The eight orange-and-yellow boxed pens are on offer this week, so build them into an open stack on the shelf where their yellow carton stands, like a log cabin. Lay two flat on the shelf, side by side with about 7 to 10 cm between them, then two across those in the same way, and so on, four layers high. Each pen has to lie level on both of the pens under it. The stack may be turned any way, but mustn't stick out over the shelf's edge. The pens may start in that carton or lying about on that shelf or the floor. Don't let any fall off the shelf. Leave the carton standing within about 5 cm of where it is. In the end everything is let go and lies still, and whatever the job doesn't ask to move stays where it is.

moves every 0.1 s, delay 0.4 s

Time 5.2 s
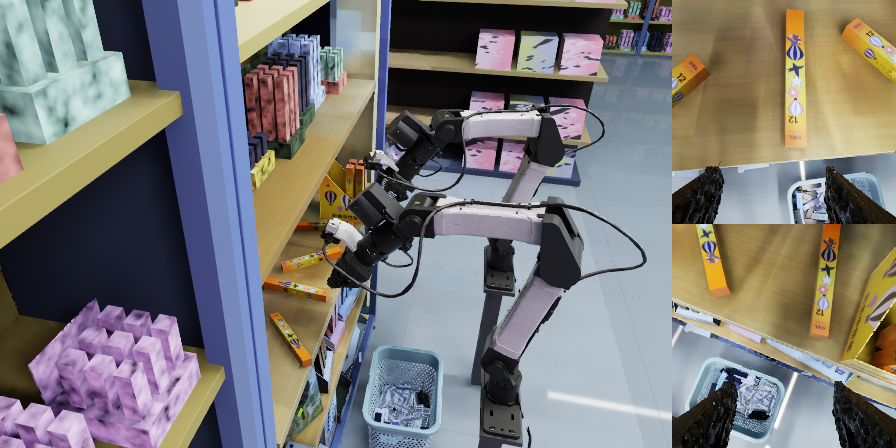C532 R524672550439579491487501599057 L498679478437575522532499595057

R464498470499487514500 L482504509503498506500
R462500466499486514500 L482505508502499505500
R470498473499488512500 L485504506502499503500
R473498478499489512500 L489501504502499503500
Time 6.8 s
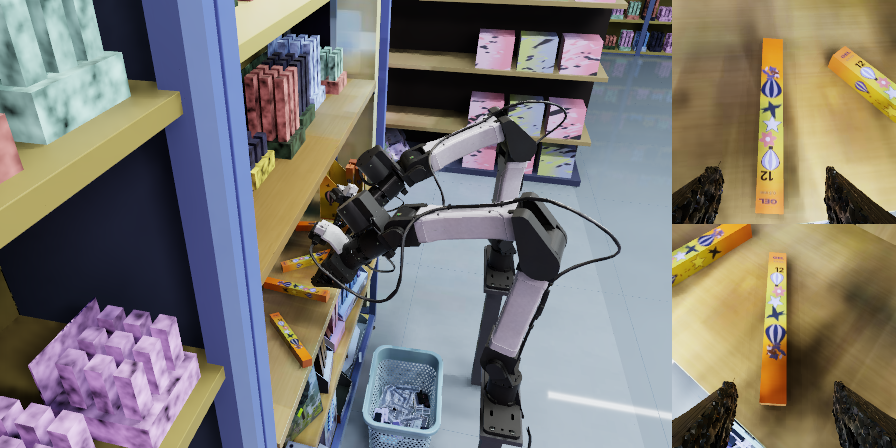C532 R499684529430564470459498591057 L489685486432569525533499594057

R491491494499498505500 L497500500
R492490494499499505500 L497500500
R492490494499498505500 L497500500
R492491494499498504500 L497500501
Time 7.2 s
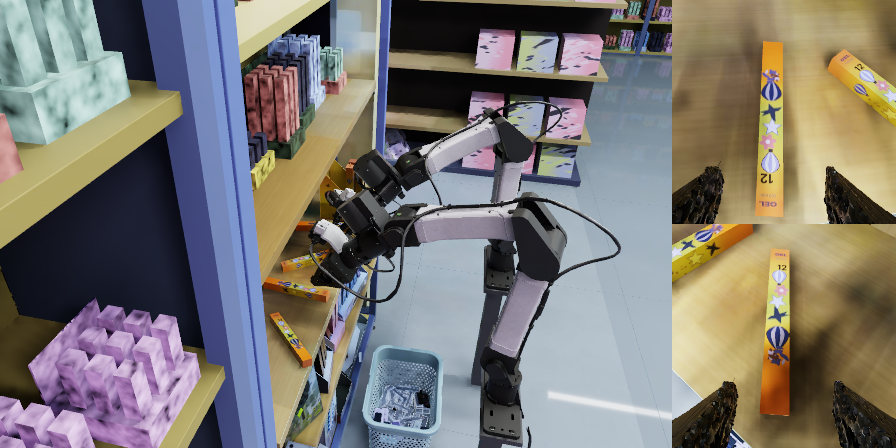C532 R498686528430565470459498591057 L489684486431568525533499594057

R493491494499499504500 L497500501
R493491494499499504500 L497500501
R493491494499498504500 L497500501
R493491494499498504500 L497500501
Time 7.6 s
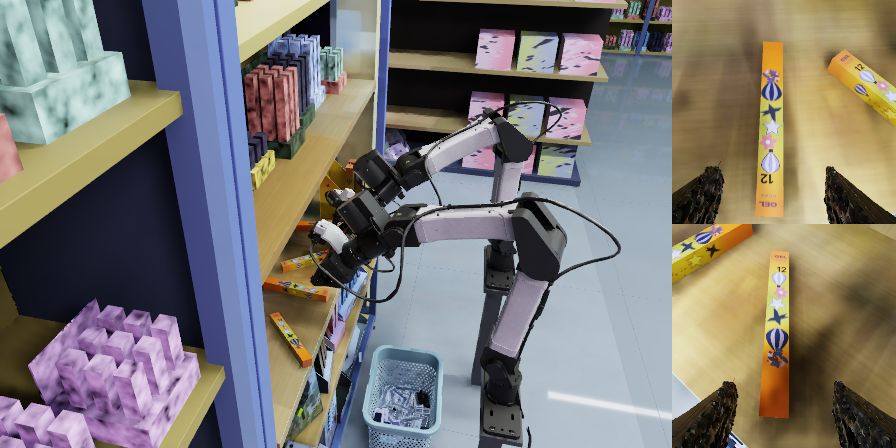C532 R498685528430564470459498591057 L489684486431568525533499594057

R493491494499498504500 L497500500
R493491494499499504500
R493491494499499504500
R493491495499499504500
R493491495499498504500
R479494488501500500500 L491508503499499493500
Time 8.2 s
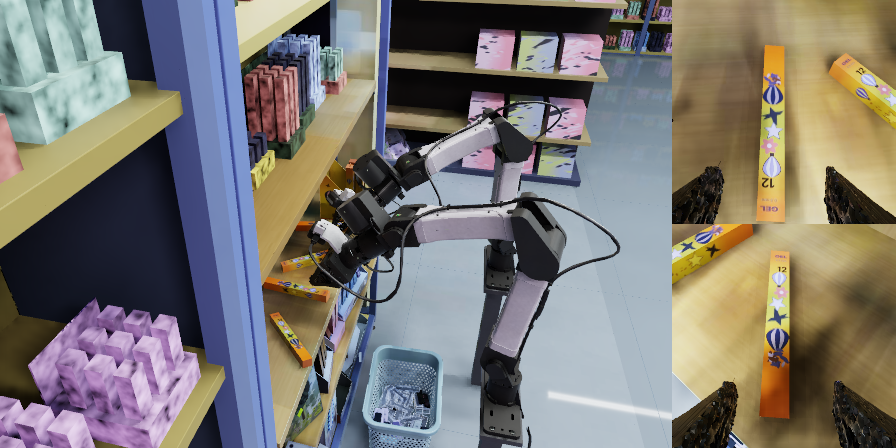C532 R498685528430564469459498591057 L488684486430567525533499594057

R466496482502501495500 L483515505498499487500
R470496483502501496500 L484511505498499488500
R478505487503502492500 L488510505498500488500
R486514491503503487500 L491510502498500487500
R483517491503503488500 L489511503498500489500
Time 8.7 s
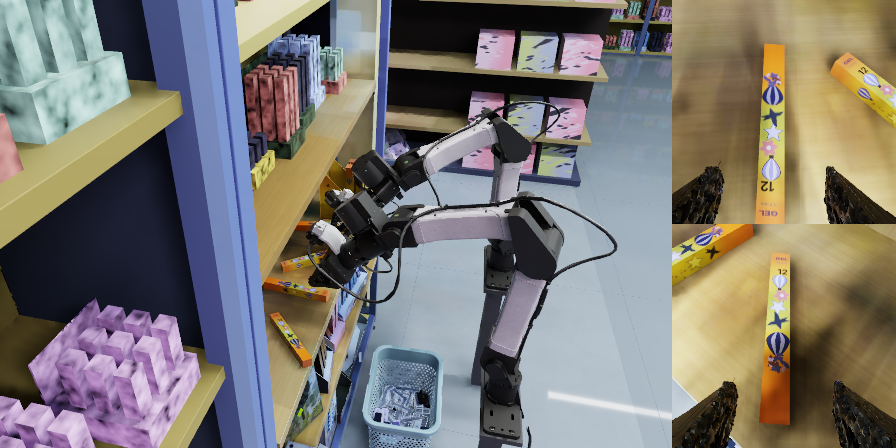C532 R495685527430565469458498591057 L486686487432569524532499595057

R488520492502502490500 L492515502499500490500
R492517494501502494500 L497516501500501493500
R488510495500502499500 L496512502501501496500
R491509496500502500500 L497509501502501497500
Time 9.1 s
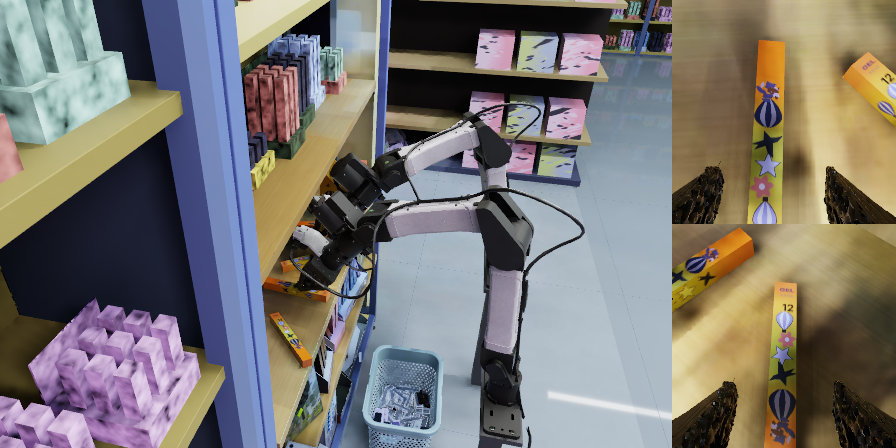C532 R486687522435570470457498590057 L480692489439577520531500595057

R495511497500502500500 L499508501502501498500
R495506497500501501460 L500506500502501498460
R495506497500501501460 L501507500502501498460
R496488497500501502472 L503495499502501497471
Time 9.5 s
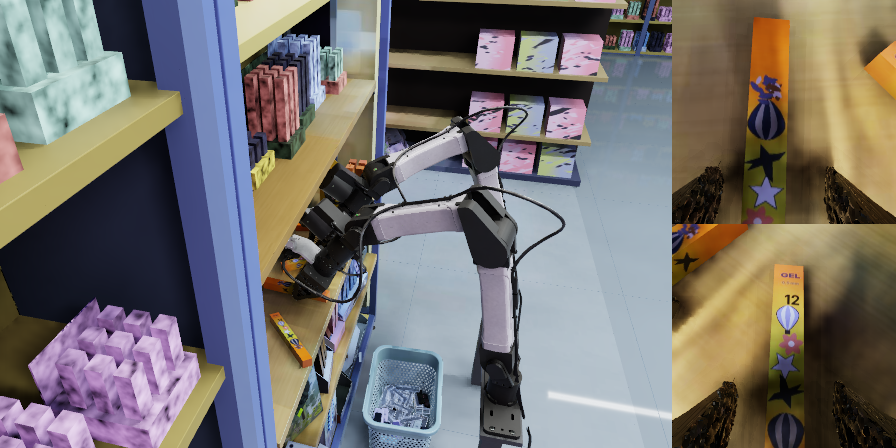C532 R484694520441576472458500591057 L478698490444581518531500595057

R497470497500501503490 L504483499502501497490
R498455497499501504495 L504474499502501498495
R499443498499502506495 L504465499503501499495
R494460510499507503495 L504467499503501500495
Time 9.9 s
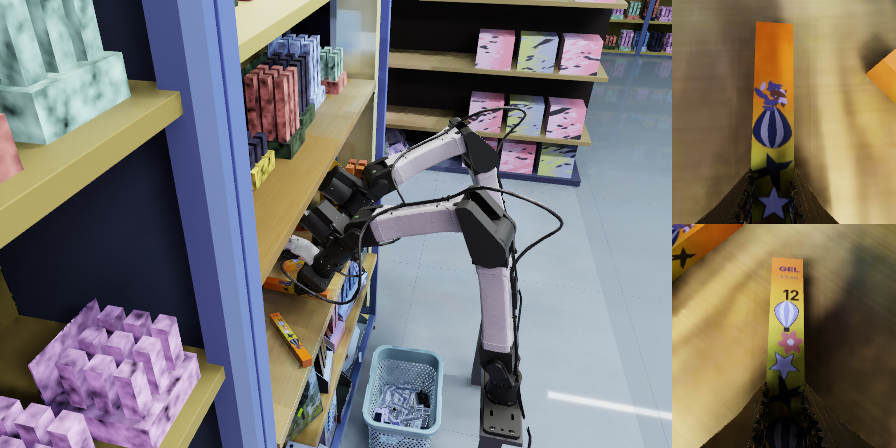C532 R484695520441576472458500591013 L477698490443580518531500595013

R489479522499513500490 L506470498
R487490527499514499490 L506474497
R483497530499516500490 L504481498501501500490
R481503530500516500490 L502486498500501500490
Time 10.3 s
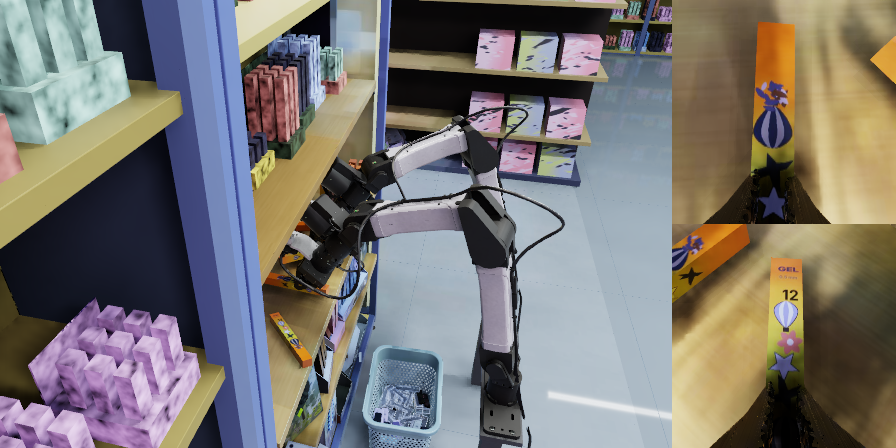C532 R483688520439575472459500591013 L477695490443580518531500595013

R481506526500515500490 L501490498
R483501519500512501490 L501491498
R486500513500508502490 L501491499
R489500508500505503490 L502491499
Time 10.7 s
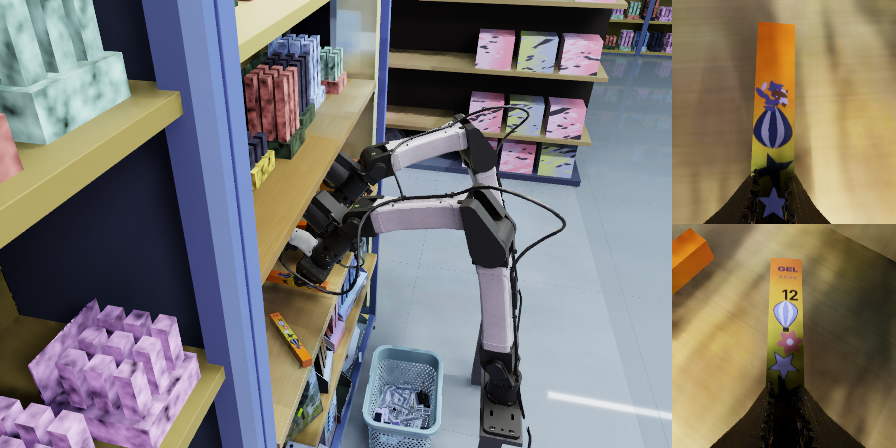C532 R480685526437574478469501595013 L477693490444581518531500595013

R491502506500504503490 L501491499
R491504505500504503490 L501491499
R492508505500503502490 L501491499
R493510505500503501490 L502491499
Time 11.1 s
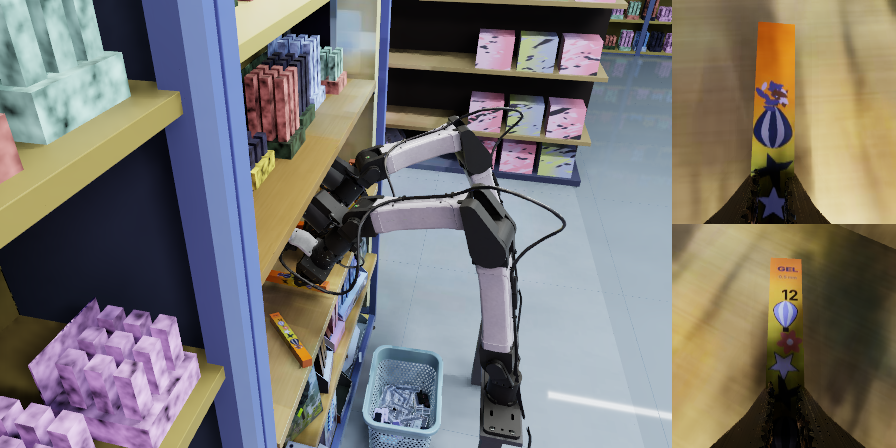C532 R478688530437576484477501597012 L477693490444581518531500595013

R493511504500503501490 L502491499
R493510504500503501490 L501491499
R493507504500503502490 L501491499
R493505504500503502490 L501491499
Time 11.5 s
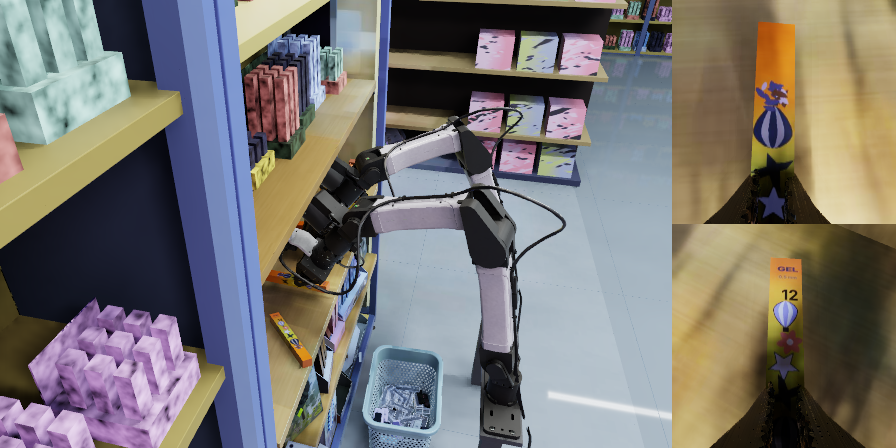C532 R478689531437576485477501597012 L477693490444581518531500595013

R493503504500503502490 L501491499
R493502504500503502490 L501491499
R493502504500503502490 L501492498
R493501504500503502490 L501494498
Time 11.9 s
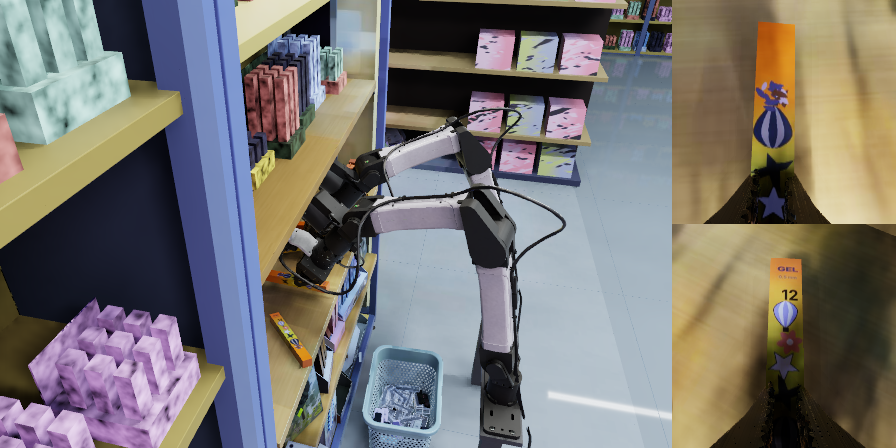C532 R478691531437576485478501597012 L477693490444581518531500595013

R493502504500503502490 L502496499
R494502504 L502496500
R495502503 L501495501
R495503503 L501495501
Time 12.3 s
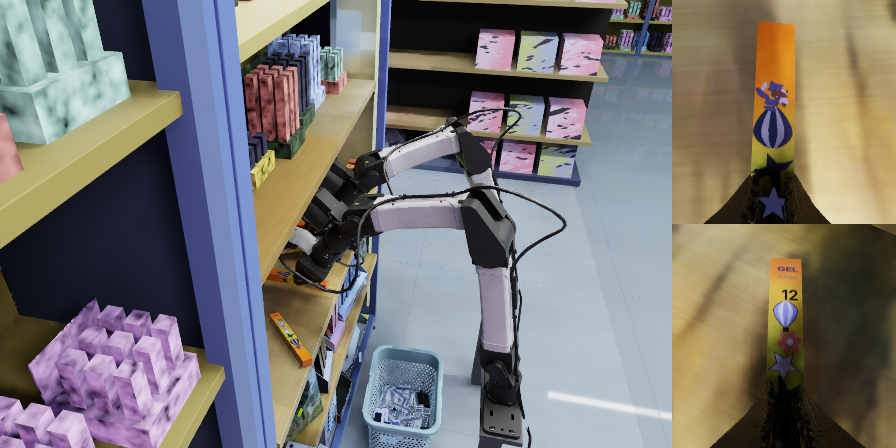C532 R478691531437576485478501598012 L477692489444581518530500595013

R495503503 L501495501
R495503503 L501495501
R496502503 L501495501
R495502503 L501495501
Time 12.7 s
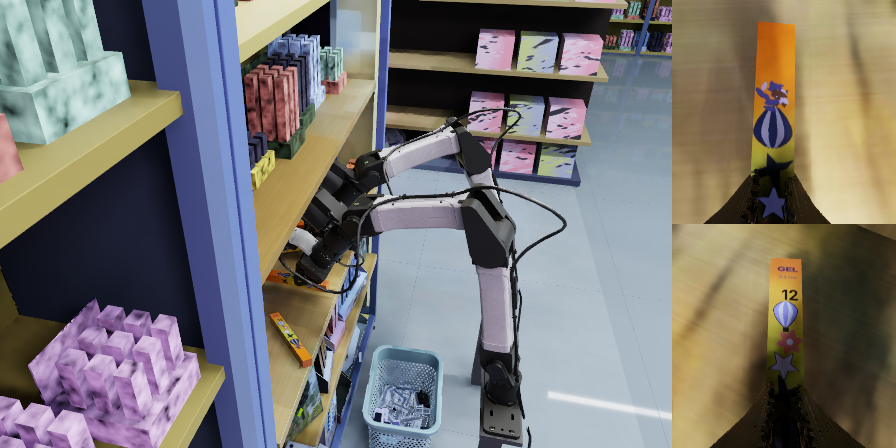C532 R477691531436576486479501598012 L477692489444581517530501595013

R496502503 L501495501
R497501503 L501495500
R497501503 L500495500
R497501503 L500496500
R497501503 L500495500
R497501503 L500496500
R497501503 L501496501
R498501502 L501495501
R498500502 L500495500
R498500502 L500496500
R498500501 L500495500
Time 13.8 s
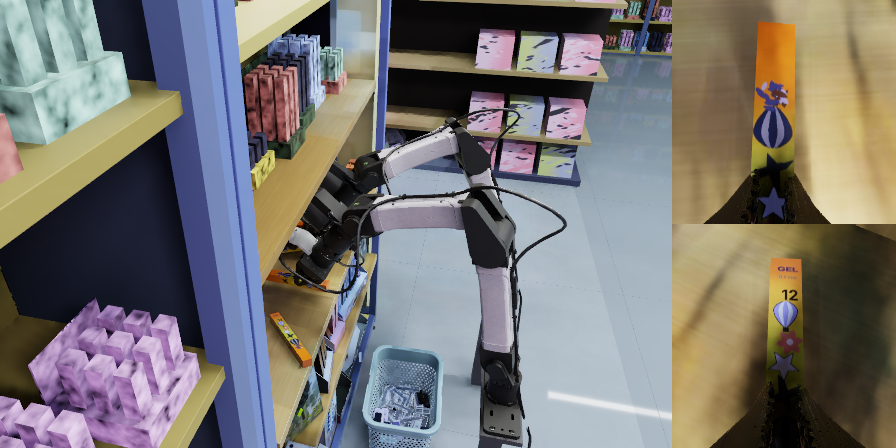C532 R477692531436576486480501598012 L478692489445581518531501595013

R498500501 L500496500
R498500502 L501496500
R498500501 L501496501
R498500501 L500496500
R498500501 L500496500
R498500501 L501496501
R498500501 L501496500
R498506501 L500496500
R499512501 L500496500
R500512501 L500496500
R500509501 L501496501
R498502501 L500496500
L500496500
R500501501500500500540 L500496500
R501500501500500500540 L500496500
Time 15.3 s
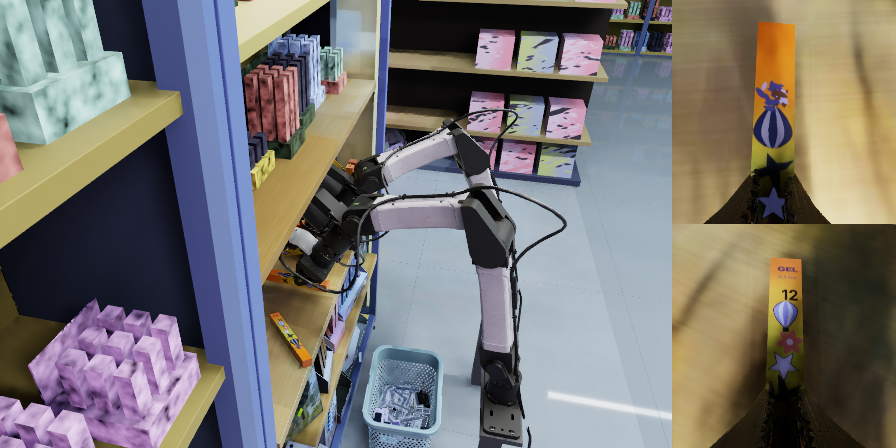C532 R476695531436575487480501598012 L478692489445581518531500595013

R504485501500500502531 L500496500
R508471502499500503505 L500496500
R511458503499500504500 L501496501
R516448503499500504500 L500496501
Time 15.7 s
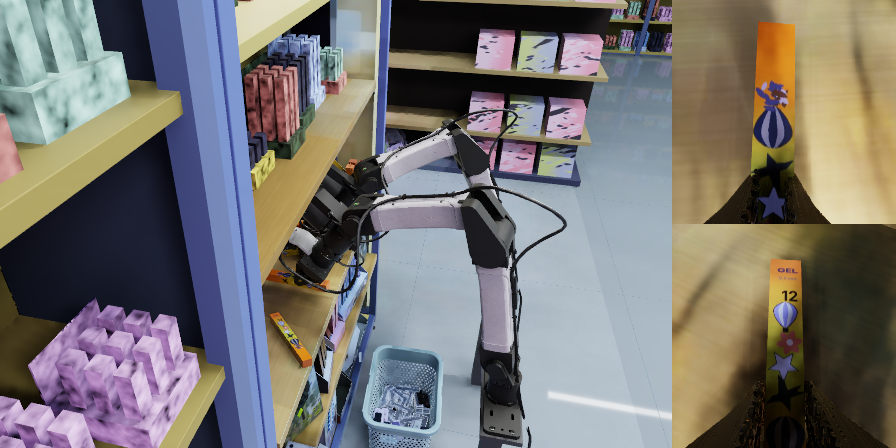C532 R476694531435575487480500598051 L478692489445581518531500595013

R519439504499500504500 L500496500
R520441502499501508500 L500496500
R521450501500502511500 L500496500
R530464502500505514500 L502494507499493502490
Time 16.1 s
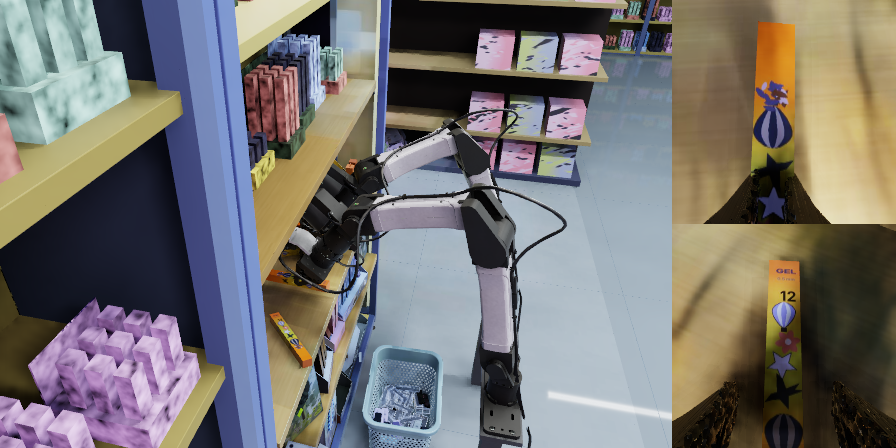C532 R477693532435575487480501598056 L478692489445581518531500595013

R534474503501507518500 L503492514498487502490
R537473505500508520482 L504490518497481503490
R535463506500508524482 L505493522497477502490
R525457507499507523491 L504504513496477500490
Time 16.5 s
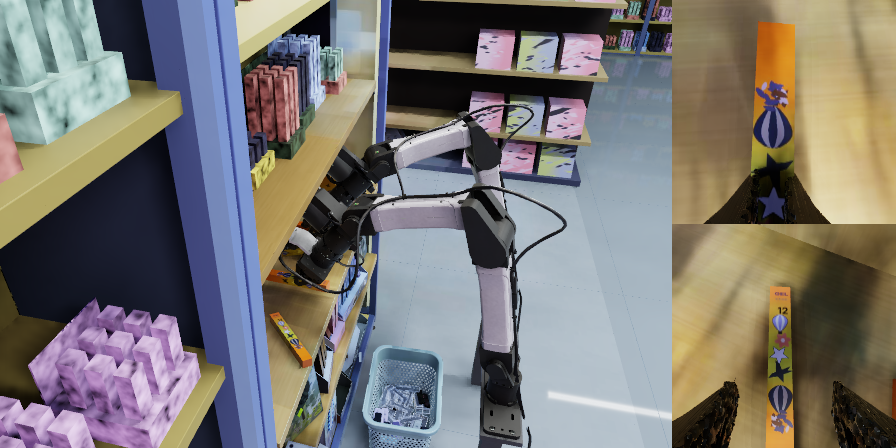C532 R483682534430570489483499599056 L478692489445581518531500595013

R525455510499507522500 L503517508495476497490
R528458511499507520500 L504525507494475496490
R535463513500508517500 L505522512494476497490
R537465516500508515500 L505522512495478497490
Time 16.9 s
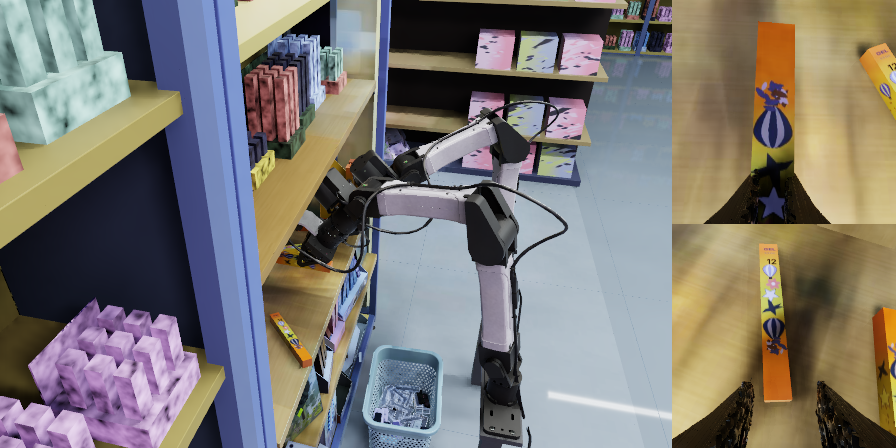C532 R495684537423564495490496599038 L479683497438577513520499598013

R537466519500508513500 L504524507496479497490
R538471523501508510500 L503526503496480497490
R527477517501506507500 L503525499495484497490
R527478519501506505500 L503527499495488497490
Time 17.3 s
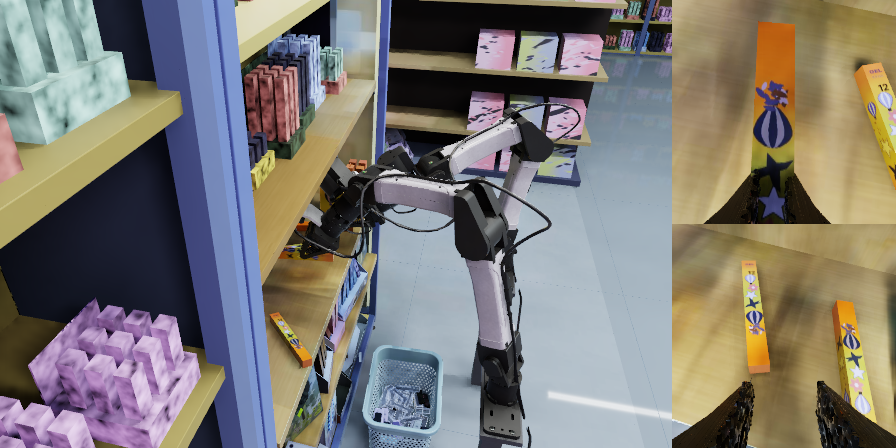C532 R507677542414551502499494600038 L480683504437578501500499600013

R530481524501507504500 L502529498495490497490
R536482529502508503500 L501531499495491497490
R536476530502507504500 L500533500494493498490
R532474530502506504500 L501532500494495498490
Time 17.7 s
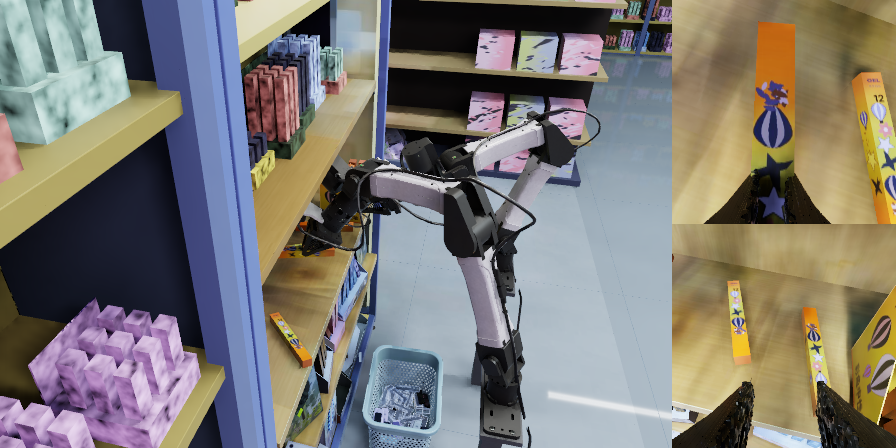C532 R514670546410543507505494600038 L480684506439579495487496599013

R530476529501505503500 L501531500494497498490
R524481527501504501500 L501530499494497498490
R519484523501503500500 L501530499494497498490
R514485519502501500500 L501528500494497498490
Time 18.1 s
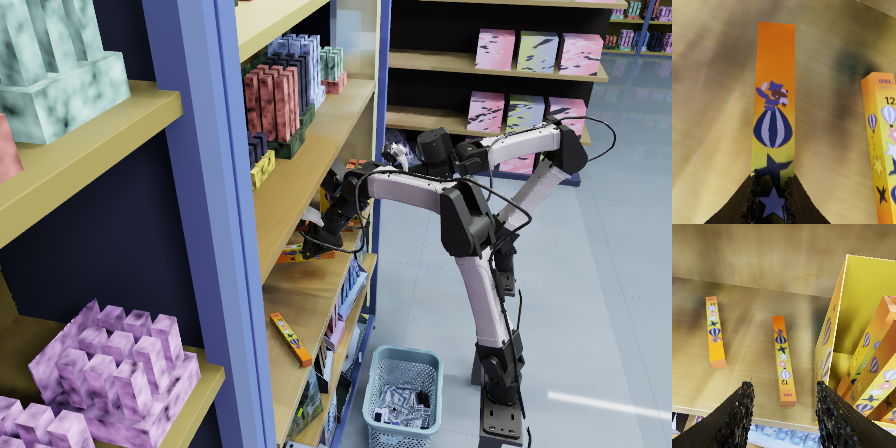C532 R523661556408536516516496599038 L480687506440580493482495598013

R510483510 L501527500494497498490
R504485502502497502500 L501527499494498498490
R499487497502495502500 L501527499494498498490
R496490496501495502500 L501527499494498498490
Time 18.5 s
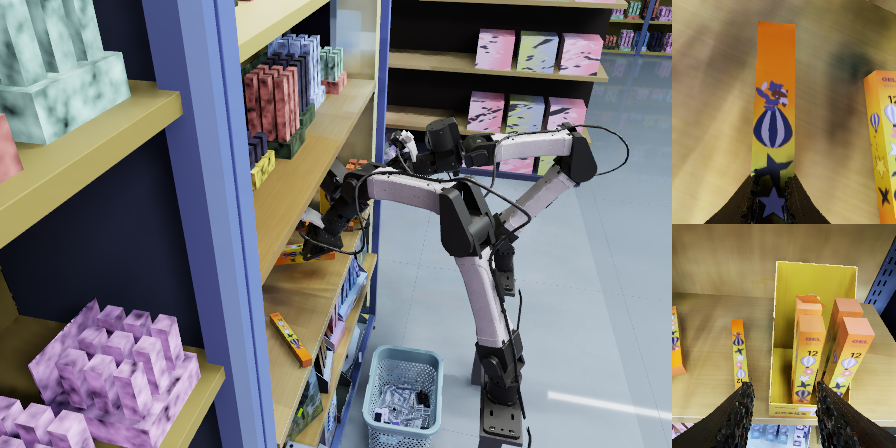C532 R528659567410536525525496597038 L480688506440580493481495598013

R494491497501496503500 L501527499494498498490
R493489497502496504500 L501527499494498498490
R493487497502496505500 L501526499494498498490
R494486497502496505500 L501526499493498498490
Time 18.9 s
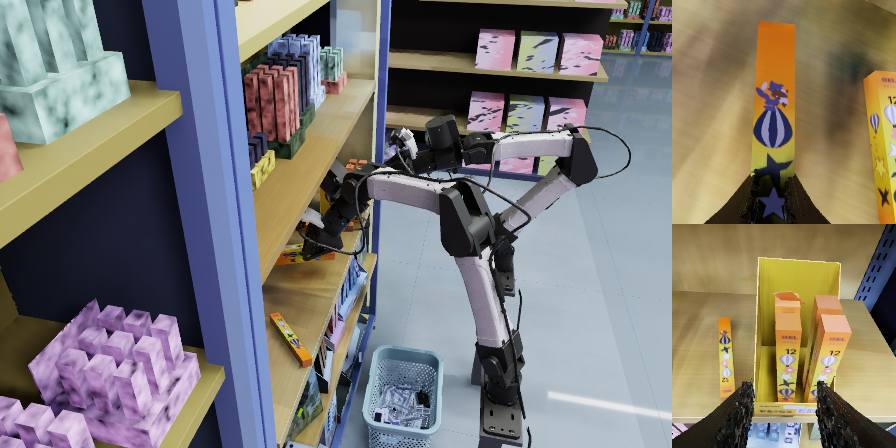C532 R528660570411537526527495596038 L480688506440580493481494598013

R497488497502497504500 L501526499493498498490
R500490497501498503500 L501526499493498498490
R501490497501498503500 L501526499493498498490
R501490497501498503500 L501526499494498498490
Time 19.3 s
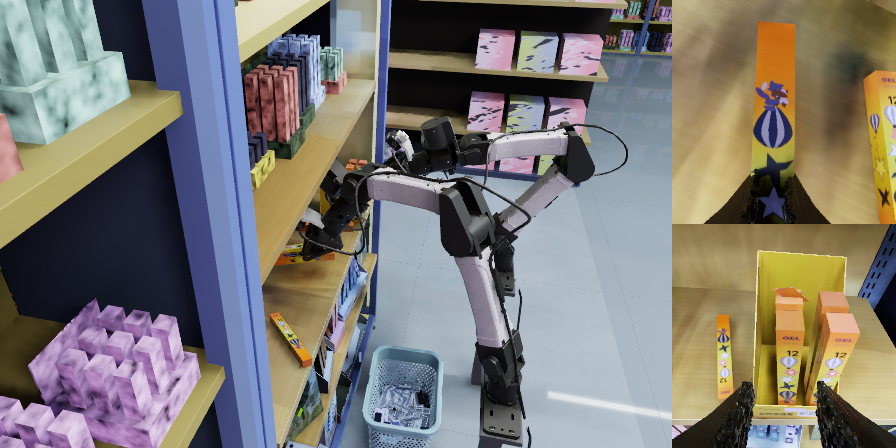C532 R526661570411538526526495596038 L480688506440580493481494598013

R501490496501498503500 L501524499494498498490
R501490496501498503500 L501517499496498499490
R501490496501498503500 L500508499498498500490
R501490497501498503500 L500506499
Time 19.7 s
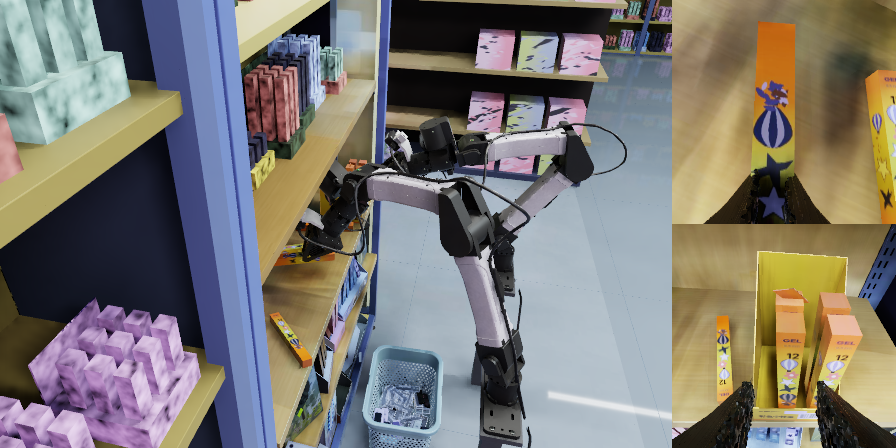C532 R526661570411538526526495596038 L480689506440580492481496598013

R501490497501498503500 L501507499
R501490497501498503500 L501506499
R501490497501498503500 L500506499
R501490497501498503500 L501507499
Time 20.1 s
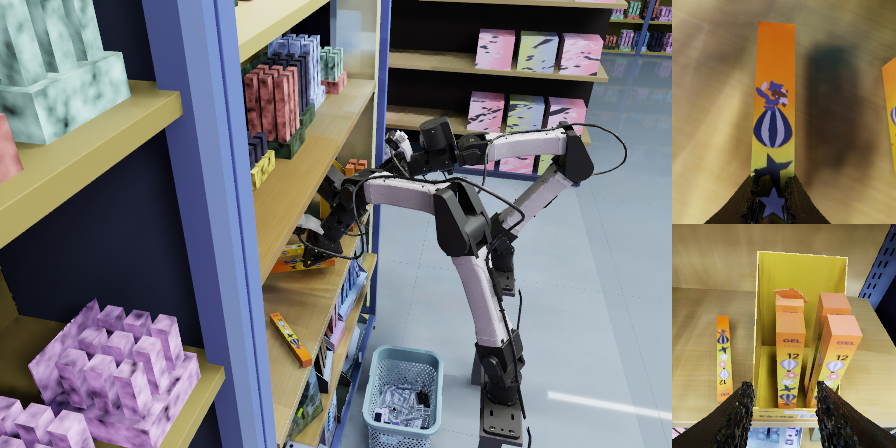C532 R526661570411538526526495596038 L480693506441580489480499598013

R501490497501498503500 L501507499
R501490497501498503500 L501507499
R501490497501498503500 L501507499
R501490497501498503500 L501506499
R501490497501498503500 L500506499
R501490497501498503500 L500505500
R501491498501499503500 L500505499
R501492499 L500505499
R501494499 L500505500
R501496500 L500504500
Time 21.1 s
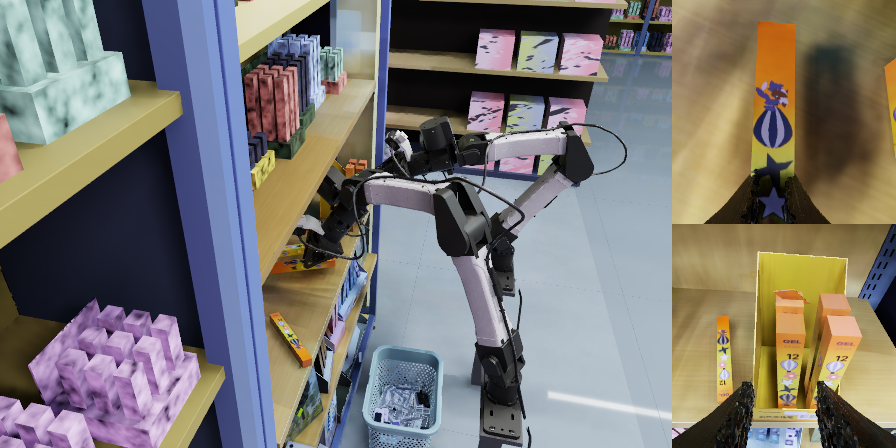C532 R526661570411538526526495597038 L480693506441580489480499598013

R501496500 L500504500
R501496500 L500504500
R501496499 L500504500
R501496499 L500504500
R501496499 L500504500
R501496500 L500502500
R501496500
R501497500
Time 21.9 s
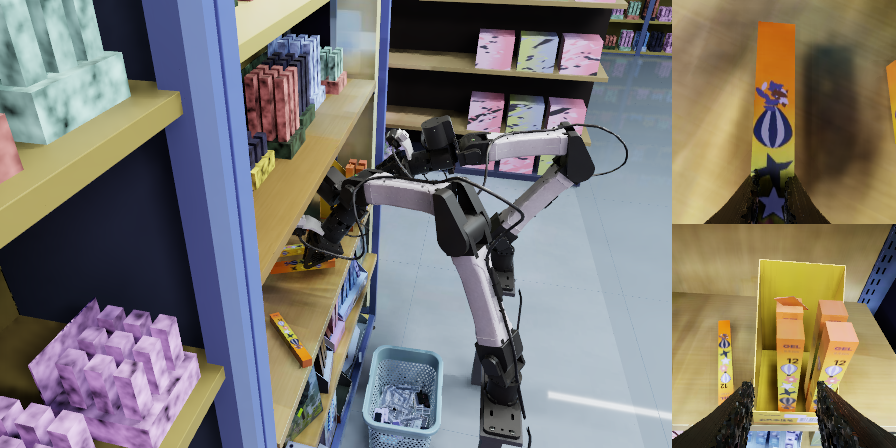C532 R526660570410536525526495597038 L480694506441580488479499598013

R501496499
R494497502 L500506500
R487498505501501502500 L500512500
R477502507 L500514500
R470507509501501502500 L500512500
R472505509500501503500 L498506501
R477501507500501504500 L498502501
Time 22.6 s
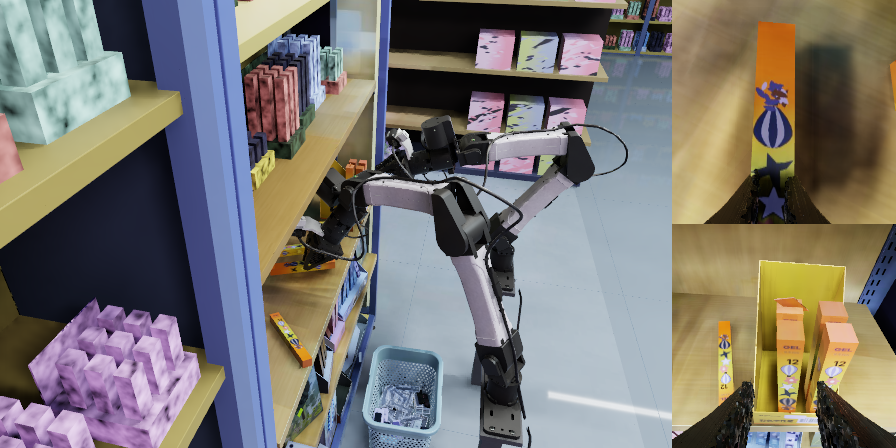C532 R525660570410535525525495597038 L480696506442580487479500598013

R483497505500501505500
R486497504500501504500
R491498504 L500501500500500500540
R494499503 L500500500500500500540
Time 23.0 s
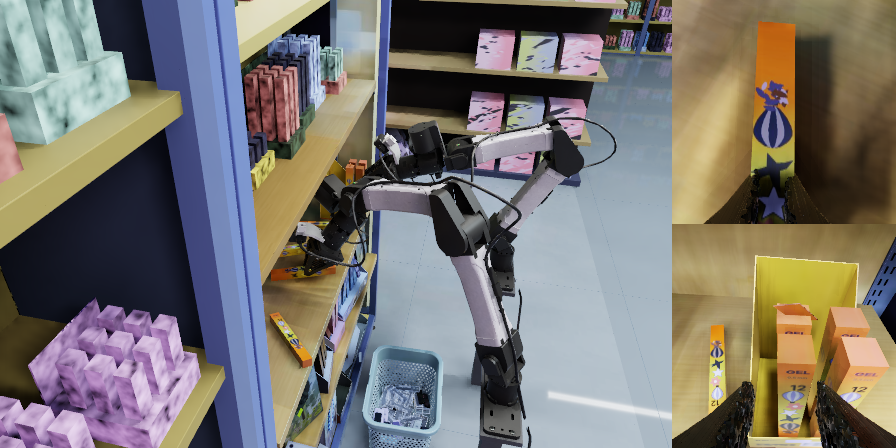C532 R517664572410536526526495596038 L480698506442580487479500598013

R496499503 L503485499501500501530
R497501503 L507470499502500502505
R497501503 L509460498502500503500
R497501503500501499470 L512449498503500503500
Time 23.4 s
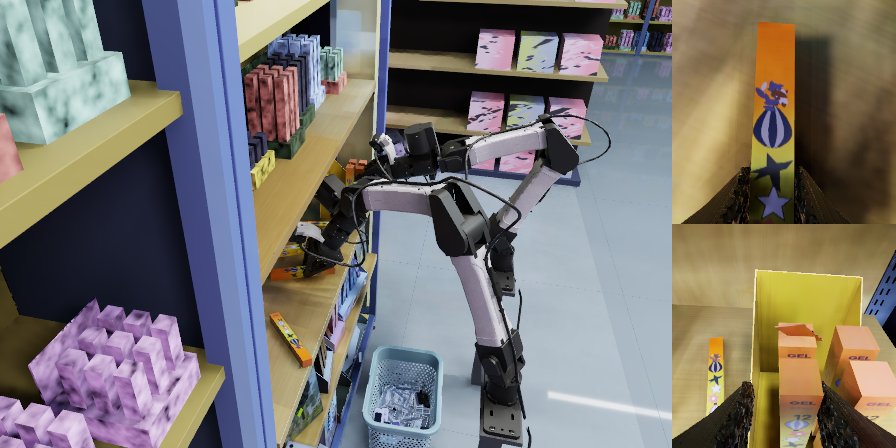C532 R515663572409533527527495596038 L480698506441580487479500598038

R497501503500501499470 L514441497503500503500
R498491502500501499486 L515447498506505505500
R499481502 L515456500509510507500
R500473501 L513465497511516510500
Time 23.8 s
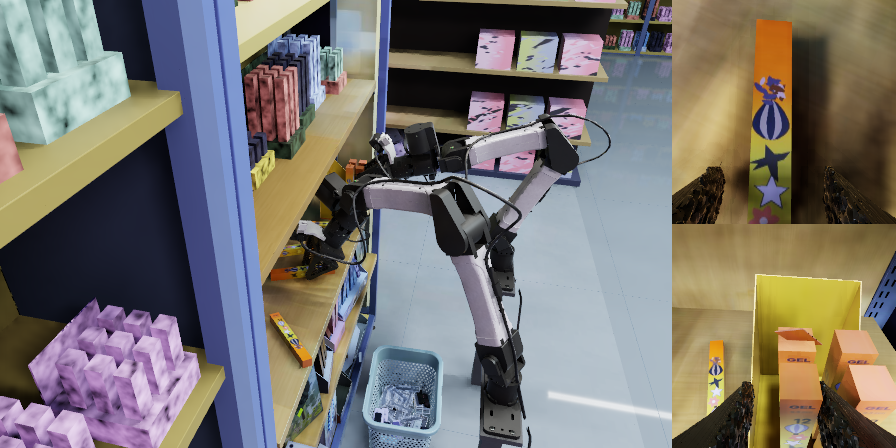C532 R515663572409532527527495596030 L481697507442580487479501598055

R501473500499501496500 L507471501513520513500
R502475499498500494490 L503471506515523516523
R503475498497500492490 L500467511517525518523
R510486495490498489504 L500462513519526520511
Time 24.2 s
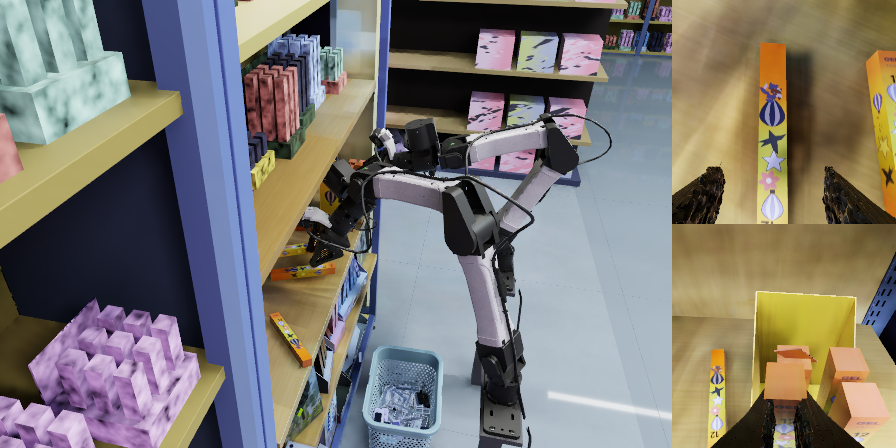C532 R514655573408529527527496596012 L486688506438578493484497599055

R516498491484496486500 L502458515519527521500
R522513484478494485500 L505456516519528522500
R527520477474493485490 L507455517519529523500
R522532470473492486490 L510454517519528523500
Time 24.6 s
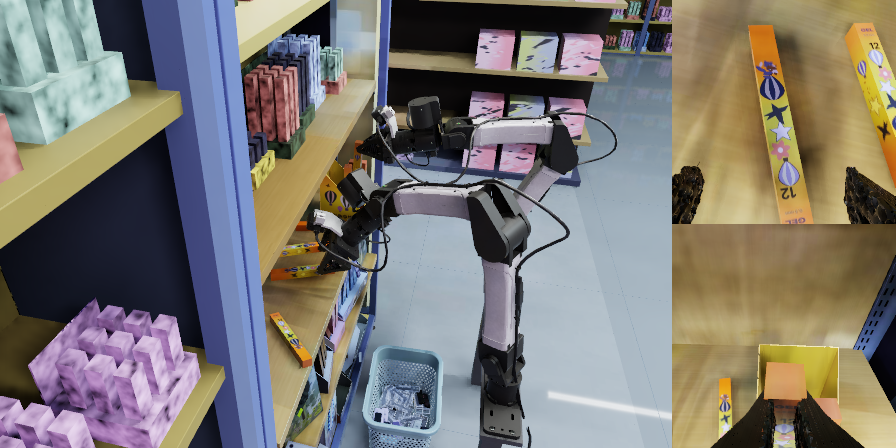C532 R514640572407526526526497596012 L490689505432572512505487599078

R517537467472492488504 L512452518518528523500
R511532473478494491500 L509453517516523520500
R500537473477494493500 L512452517516524520500
R491538471476493495490 L516453516516525521500
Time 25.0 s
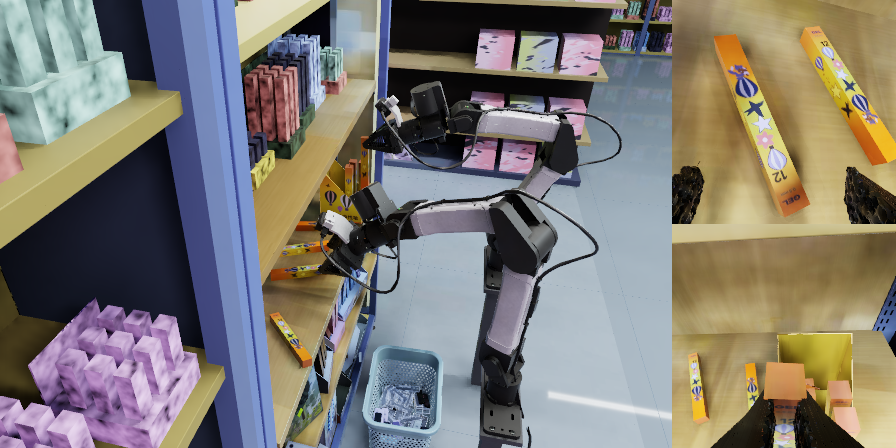C532 R518641569409538516522511597012 L492687506429562533525479594078

R483534471473493498490 L521454516516527522500
R475526473472494501504 L524451517517529523500
R470519478474495503500 L524450520517530523500
R470515481475496504500 L524452521517530523500
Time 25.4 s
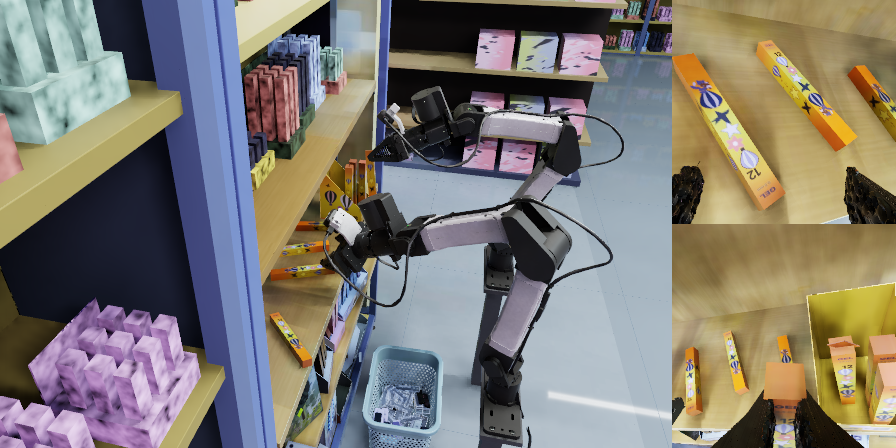C532 R520648562411545502517530594012 L495684509431550552544473585078

R473511485479497504490 L524456524517530523500
R476508488482498504490 L524461524516530522500
R483506492487498503504 L522466525515530521500
R490506494492499501500 L521471525515529520500
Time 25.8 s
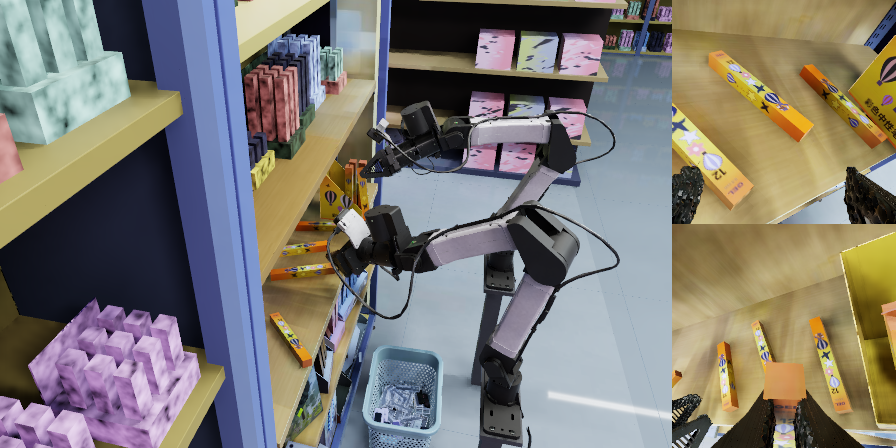C532 R513658556411543486513553584012 L501680513441534573566470568078

R495507495495499499500 L519468526516529521500
R497509497496499498490 L517463526517529522500
R498510497497499497490 L515465525517529522500
R498511497497499497504 L513465525517529523500
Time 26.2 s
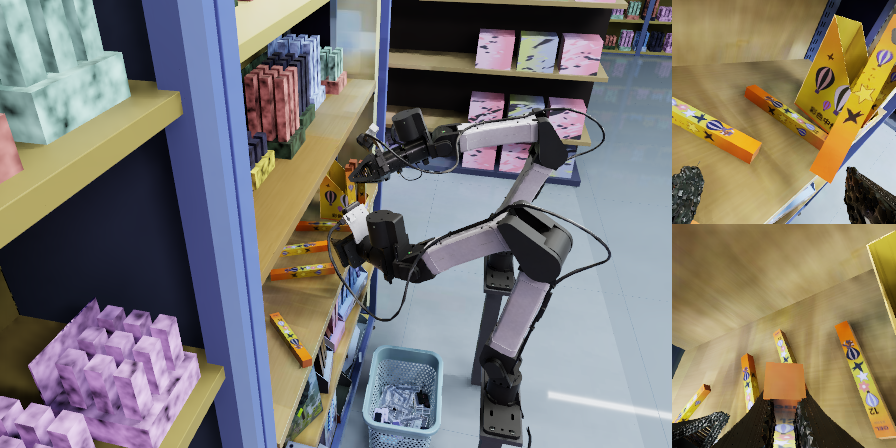C532 R508658553409537480509564576012 L505676521456517588583471547078

R498511497497499497500 L511468524517528522500
R498511498497499497500 L512473522516527520500
R498511498498499497490 L513474521512520516500
R498512498498500497490 L513474519508513512500
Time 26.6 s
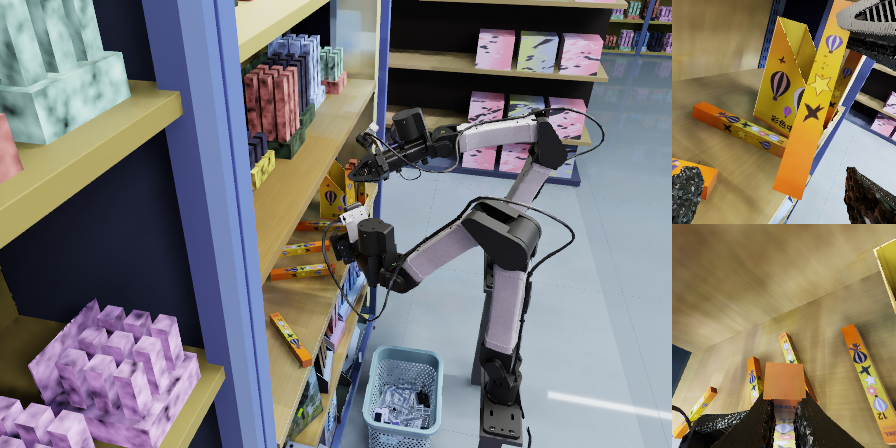C532 R507657553409536480509565576012 L507676530477503597594476523078

R498512498498500497504 L512473517506509510500
R498511499498500497500 L510477517505507508500
R498512498498500497500 L505483512503505506500
R498512498498500497490 L503487510502504505500
